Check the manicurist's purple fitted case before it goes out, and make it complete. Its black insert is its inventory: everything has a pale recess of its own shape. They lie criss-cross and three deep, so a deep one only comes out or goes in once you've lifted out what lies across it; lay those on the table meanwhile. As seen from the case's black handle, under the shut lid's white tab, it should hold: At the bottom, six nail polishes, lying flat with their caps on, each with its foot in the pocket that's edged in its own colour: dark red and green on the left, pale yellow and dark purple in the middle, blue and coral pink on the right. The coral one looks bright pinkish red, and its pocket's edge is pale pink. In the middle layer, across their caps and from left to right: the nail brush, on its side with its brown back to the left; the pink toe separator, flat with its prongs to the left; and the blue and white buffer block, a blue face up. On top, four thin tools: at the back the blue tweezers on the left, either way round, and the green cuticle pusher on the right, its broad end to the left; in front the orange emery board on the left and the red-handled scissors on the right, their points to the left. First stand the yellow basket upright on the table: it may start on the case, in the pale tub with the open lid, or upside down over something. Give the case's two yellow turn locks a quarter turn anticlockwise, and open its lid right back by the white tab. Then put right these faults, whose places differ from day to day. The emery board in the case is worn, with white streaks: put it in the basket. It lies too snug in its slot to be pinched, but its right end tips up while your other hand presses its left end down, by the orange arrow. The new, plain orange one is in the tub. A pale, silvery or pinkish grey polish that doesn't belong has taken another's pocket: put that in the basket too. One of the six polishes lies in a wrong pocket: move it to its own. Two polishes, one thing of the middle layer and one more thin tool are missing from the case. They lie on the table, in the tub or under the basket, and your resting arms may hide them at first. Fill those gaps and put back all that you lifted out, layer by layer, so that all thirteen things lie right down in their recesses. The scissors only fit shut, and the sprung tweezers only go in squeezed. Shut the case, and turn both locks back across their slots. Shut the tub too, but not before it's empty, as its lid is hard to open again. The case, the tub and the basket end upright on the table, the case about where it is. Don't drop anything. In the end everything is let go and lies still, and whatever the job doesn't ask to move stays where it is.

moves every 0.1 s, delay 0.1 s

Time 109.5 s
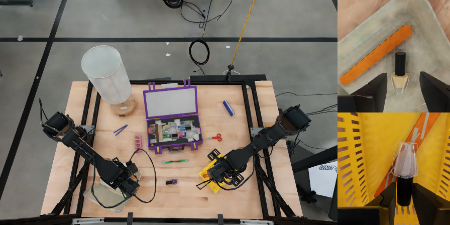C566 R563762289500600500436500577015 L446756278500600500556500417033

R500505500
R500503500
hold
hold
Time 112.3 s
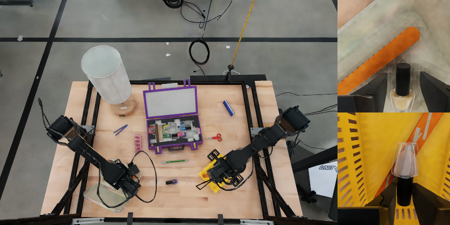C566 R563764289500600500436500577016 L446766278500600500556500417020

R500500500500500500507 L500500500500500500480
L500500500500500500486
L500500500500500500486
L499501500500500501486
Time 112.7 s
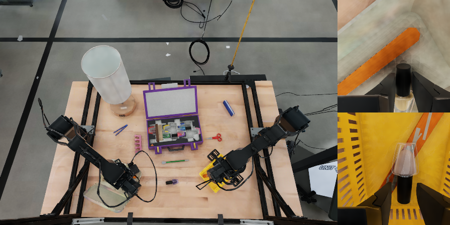C566 R563764289500600500436500577024 L446766278500600500556500417015

R501488501 L499480500
R501475501 L499460501
R500472500 L507465513500502500490
R500477500 L516482525501504499490
R500479500 L521490530500505499490
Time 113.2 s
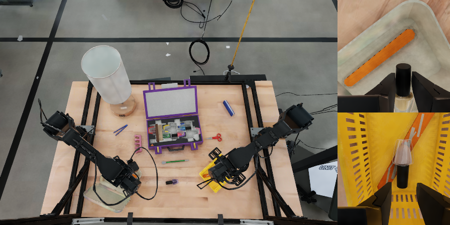C566 R563755289500600500436500577024 L449755283499600500554500416015

R500487500 L513494518500503500490
R493494505500505500500 L510498519500504500490
R487497510500511500500 L512500526501505499490
R484496513500514500500 L515501535501505500490
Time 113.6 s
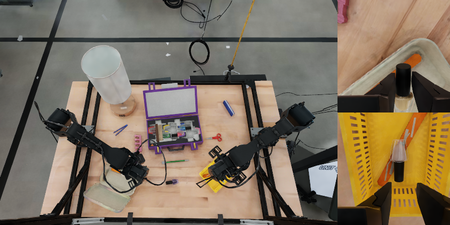C566 R560751291500600500441500581024 L455753292499600500549500413015

R490498508500509500500 L509500523501503500490
R493499505500505500500 L510499521500504500490
R494499506500505500500 L513500527500505500490
R492498507500507500500 L517500534500505499490
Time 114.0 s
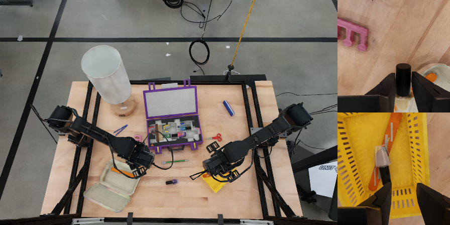C566 R557750294500600500450500587024 L460753303499600500544500410015

R494499504500504500500 L510500521501503500490
R494499504500504500500 L512499520501503500490
R493498505500506500500 L517499525501505500490
R491497507500507501500 L521500531500506500490
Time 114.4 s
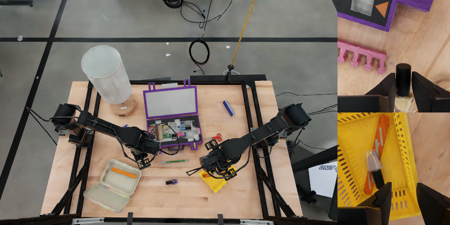C566 R554750296500600500457500590024 L466753312500600500539500408015

R492498507500507500500 L523500529500506500490
R492498507500507500500 L525499527500506500490
R491498506500507500500 L526499525501506499490
R491498506500507500500 L528499523501506499490
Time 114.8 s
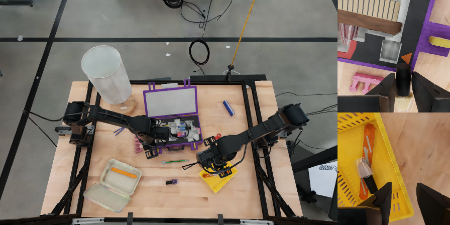C566 R551749299500600500466500594024 L476753323500600500531500405015

R492498507500507500500 L529499522501505500490
R492498507500507500500 L530499522501505500490
R495498504500504501500 L519499513500504500490
R495498504500504500500 L519500513500504500490
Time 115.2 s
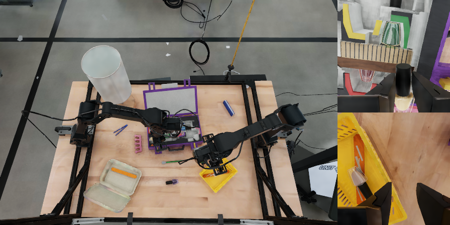C566 R548749301500600500475500597024 L487753331500600500524500403015

R494499506500505500500 L525500516500505500490
R492498507500506500500 L529499518500505500490
R495499504500504500500 L519499512500503500490
R495499503500503500500 L515500511501502500490
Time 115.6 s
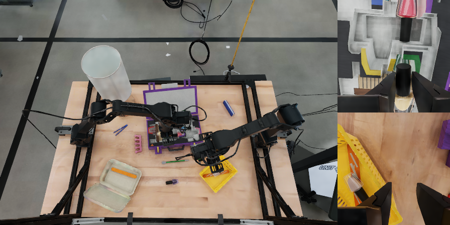C566 R546748303500600500481500598024 L496753336500600500518500402015

R496499503500503500500 L513501512500502500490
R496498503500503501500 L513501512500503500490
R497499502500503500500 L510501510
R497499502 L508501507500502500490
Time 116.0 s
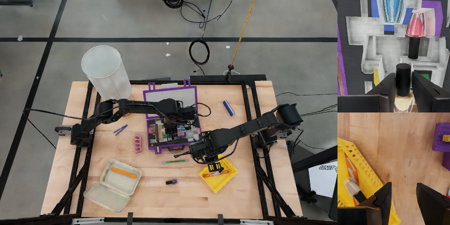C566 R544748304500600500486500599024 L501754341500600500515500401015

R497500502500502500500 L506501506
R499500501 L505500505
R499499501 L504500504500501500490
R499499501 L504500503
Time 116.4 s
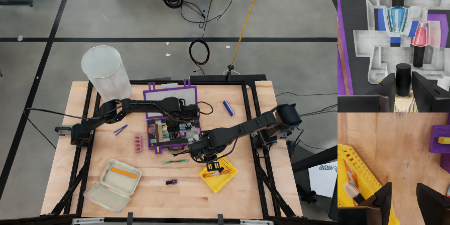C566 R544748305500600500487500599024 L503754342500600500514500401015

R499500501500501500500 L504500503
R498500501 L503500503500501500490
L503500503
L502500502
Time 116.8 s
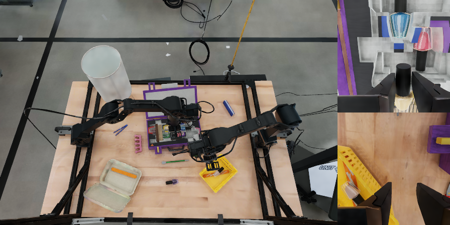C566 R543748305500600500488500599024 L505754343500600500513500401015

hold
hold
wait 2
L499501500
L498503500
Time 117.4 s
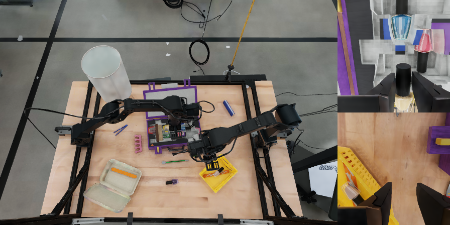C566 R543748305500600500488500599024 L505755344500600500513500401015

L499504499
L500504499
L500504499
L500505500
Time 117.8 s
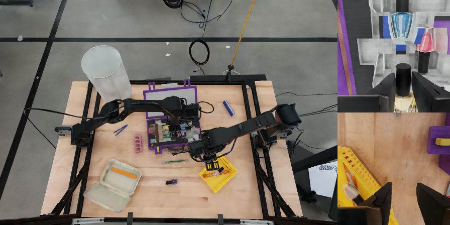C566 R543748305500600500488500599024 L504756344499600500513500401015

L500505500
L500505500
L500506500
L500505499
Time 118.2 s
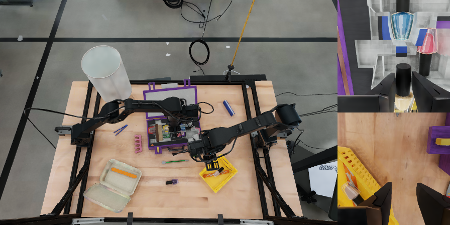C566 R543748305500600500488500599024 L504758344500600500513500401015

L500505499
L500505500
L500505500
L500506500
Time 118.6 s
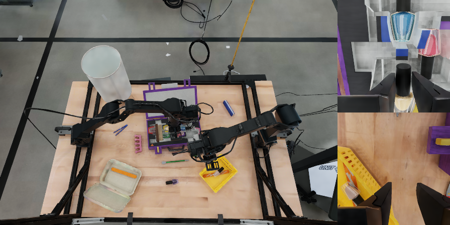C566 R543748305500600500488500599024 L504760344500600500513500401015

L500505499
L499506499
L500505500
L500506500
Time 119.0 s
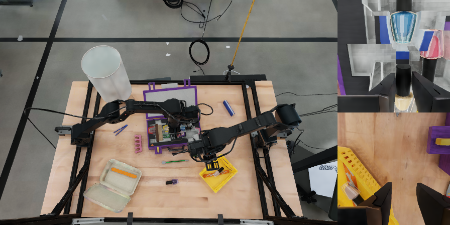C566 R543748305500600500488500599024 L504762344500600500513500401015

L500506499
L500506499
L499506500
L500505500
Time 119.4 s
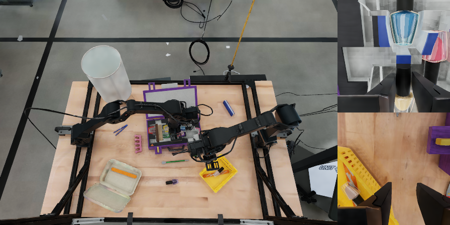C566 R543748305500600500488500599024 L505764344500600500513500401015

L500506499
L500505499
L500503500
hold
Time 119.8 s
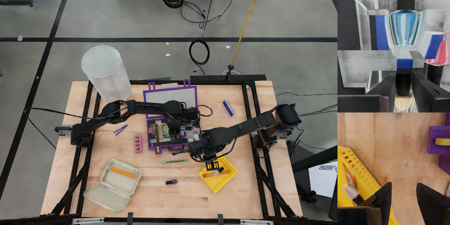C566 R543748305500600500488500599024 L505766344500600500513500401015

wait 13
L499500500501500499514
L500500500501500499511
L499501501500500500509
hold
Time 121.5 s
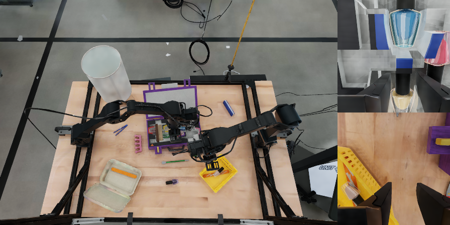C566 R543748305500600500488500599024 L505766344501600500513500401025

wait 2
L499485499
L499470499
L499463500
L497467490500500500510
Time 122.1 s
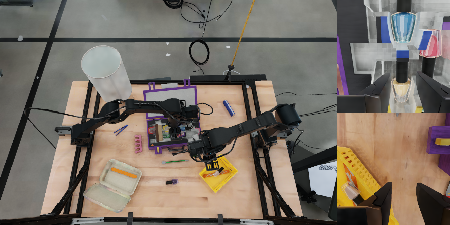C566 R543748305500600500488500599024 L504757344500600500513500401025

L495471481500500499510
L494473475500500499506
L485483477
L475492478
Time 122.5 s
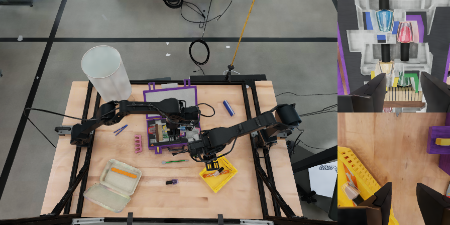C566 R543748305500600500488500599024 L501746335500600500512500401034

L471498479
L470499479
L469500480
L469501480500499499500
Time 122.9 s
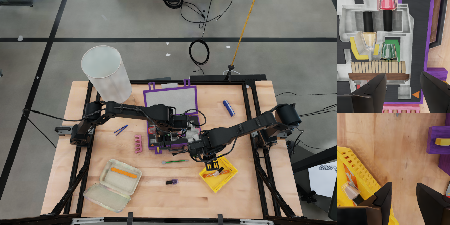C566 R543748305500600500488500599024 L489746327501600500512500401034

L479500486
L481500484
L477500480
L476501479
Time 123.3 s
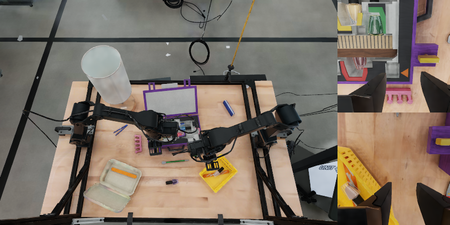C566 R543748305500600500488500599024 L479746320502600500513500401034

L483501474500500499500
L488500469
L499499465499499498500
L509499466
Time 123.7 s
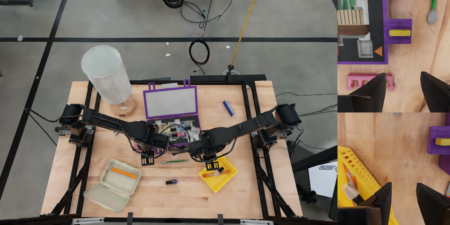C566 R543748305500600500488500599024 L474745309503600500513500401034

L509499479
R489500509 L515499482
R478499517 L523499479
R473498520 L526499475
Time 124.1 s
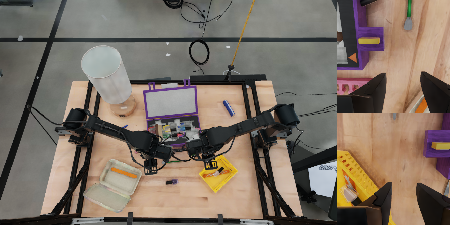C566 R539748309500600500489500599024 L481745300504600500514500401034

R475499518501500501500 L526498476
R475500518 L528499477500500499500
R475500518 L530498477
R483499513 L519499484
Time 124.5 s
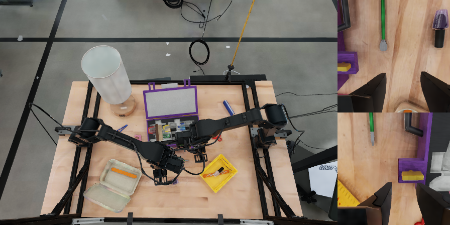C566 R529748316499600501489499599024 L492746290505600500513500401034

R482499514 L517504483500499499500
R475499518 L520510479
R474499519 L520510478
R476500518 L511518480
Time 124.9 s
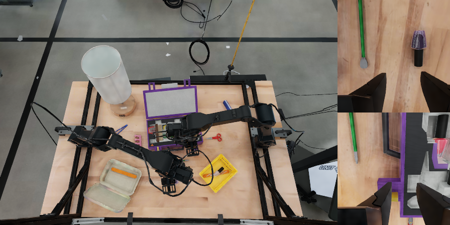C566 R519748324499600501489499599024 L499749281505600501514500401034

R477501517 L504526482500499499500
R478500516 L502528484
R483501511 L501521488
R487505509 L501510496
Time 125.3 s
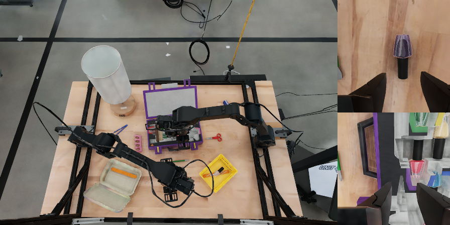C566 R512749329500600500489499599024 L500758276506600501514500401034

R489508508 L500503500
R490508507
R491506506
R493505504
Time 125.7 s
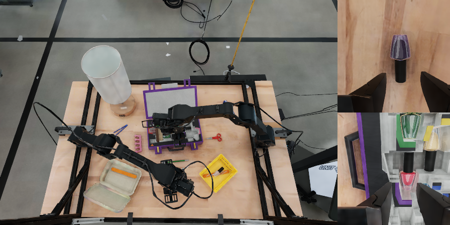C566 R508752332500600500489500599024 L499759276506600501515500401034

R495504503
R496503503
R496502503
R496502503
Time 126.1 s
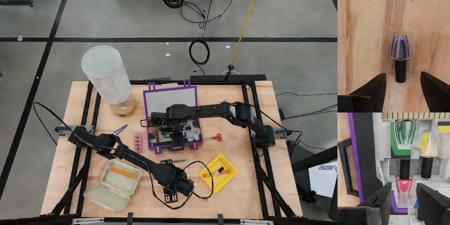C566 R507753333500600500489500599024 L500759276506600501515500401034

R496503502
R497503502
R498501501
hold
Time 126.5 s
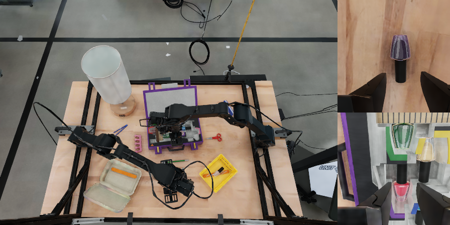C566 R506754334500600500489500599024 L500759276506600501515500401034

hold
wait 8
R499509500
R499516499
R500519500
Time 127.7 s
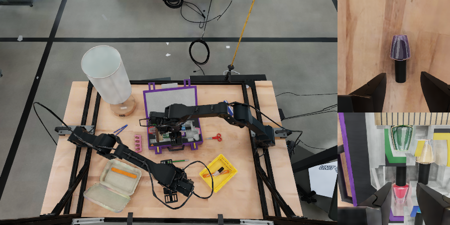C566 R505757334499600500489500599024 L500759276506600501515500401034

R501515500
R501512500
R501510499
R500507500
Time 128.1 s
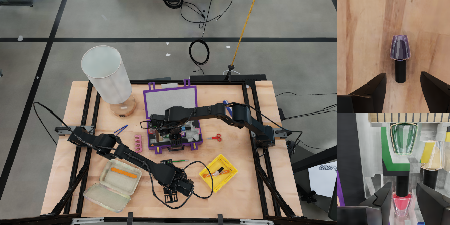C566 R505762334500600500489500599024 L500759276506600501515500401034

R501506500
R501506499
R501506500
R500506500
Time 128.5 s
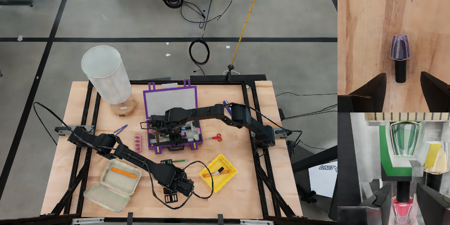C566 R505764334499600500489500599024 L500759276506600501515500401034

R501505500501501500500
R501503500
hold
hold
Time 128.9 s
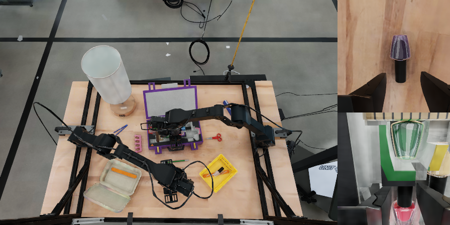C566 R505766334499600501489499599024 L500759276506600501515500401034

hold
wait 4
R500500500500500500476
R500500500500500500476
R500500500500500500485
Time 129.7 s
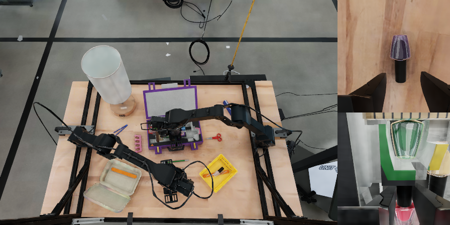C566 R506766334499600501489499599015 L500759276506600501515500401034

R500500500500500500485
R500500500500500500485
R501477500
R502454500
R515460502
R527481503
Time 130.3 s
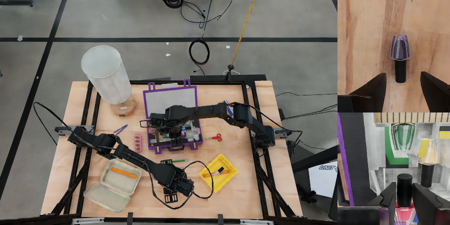C566 R507752334498600501489499599015 L500759276506600501515500401034

R530494504
R518496502
R515500501
R515504502
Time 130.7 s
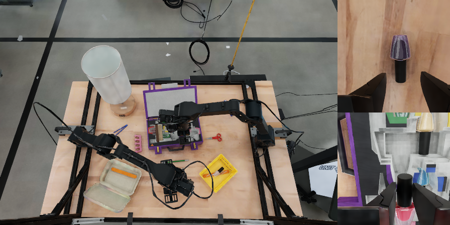C566 R517752335499600501490499599015 L500759276506600501515500401034

R516505502
R512504502
R510503501
R508502500
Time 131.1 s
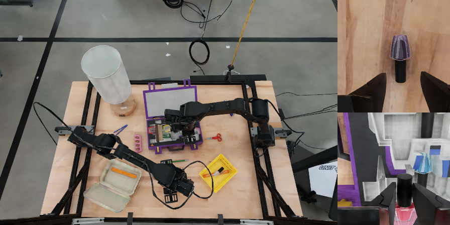C566 R522753336499600501490499599015 L500759276506600501515500401034

R506501501
R505501501
R504501501
R504502501
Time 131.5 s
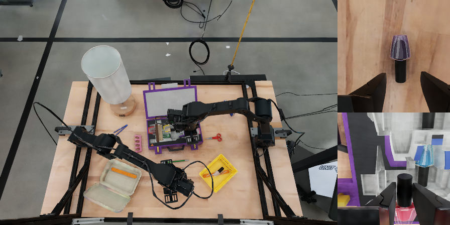C566 R524754336499600501490499599015 L500759276506600501515500401034

R505502500
R504501501
hold
hold
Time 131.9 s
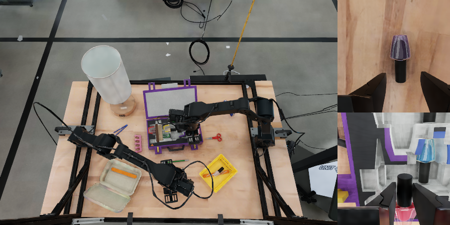C566 R526754336499600501490499599015 L500759276506600501515500401034

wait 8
R500501500
R500503500499500499490
R499503500
R499504500
R499505499
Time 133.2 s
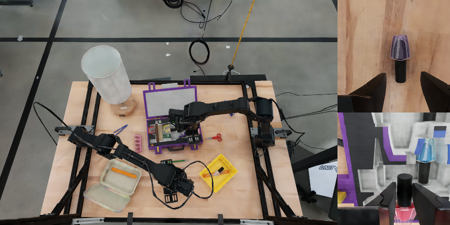C566 R526755336500600500490500599015 L500759276506600501515500401034

R500506500
R500505500
R500505500
R499505500
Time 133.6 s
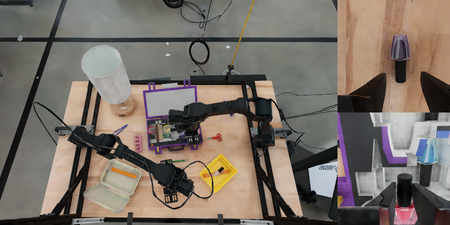C566 R526757336500600500490500599015 L500759276506600501515500401034

R500506500
R499505500
R499505500
R500505500
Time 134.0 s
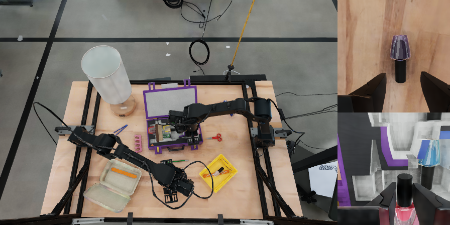C566 R525759336500600500490500599015 L500759276506600501515500401034

R500506499
R500505499
R500505500
R499505500
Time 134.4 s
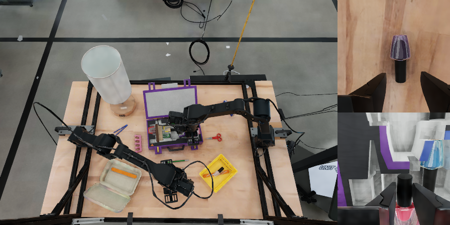C566 R526761336500600500489500599015 L500759276506600501515500401034

R500506500
R499505500
R500505499
R499505499
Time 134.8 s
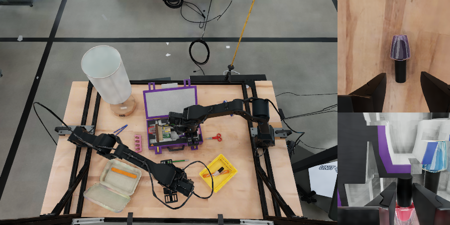C566 R525763336500600500489500599015 L500759276506600501515500401034

R500506500
R500506500
R500505500
R499503499
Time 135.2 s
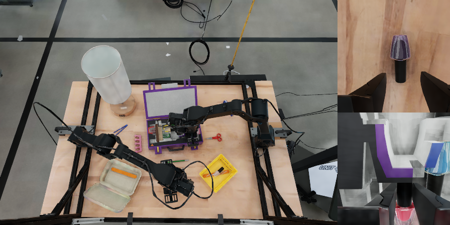C566 R525765336500600500489500599015 L500759276506600501515500401034

hold
hold
hold
L500506499
L500512500500499499500
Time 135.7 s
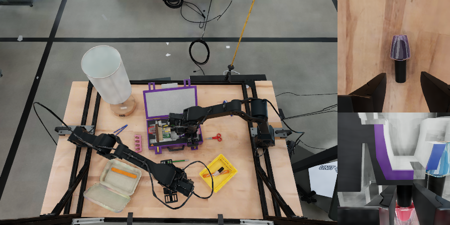C566 R525766336500600500489500599015 L500759276506600501515500401034

L499513501
L499511501
L500507500500499500500
L500506500
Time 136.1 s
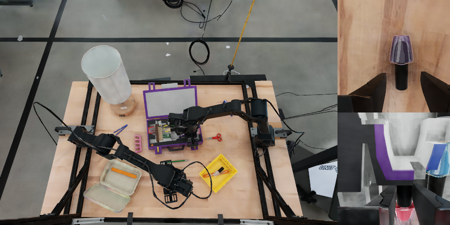C566 R525766336500600500489500599015 L499764276507600501516500401034

L499506500
L499506500500499500500
L500506501
L500505501
